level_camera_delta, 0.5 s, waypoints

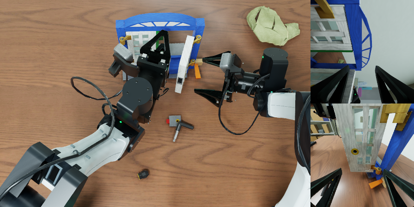R 129 793 370, -94 18 28, 28 -1 96, 90. L 18 651 389, 30 -1 95, 1 -100 -1, 56. Camera 901, 0 94 34, 100 0 0

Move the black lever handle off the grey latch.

R501491498502500500501 L500499500500500500499
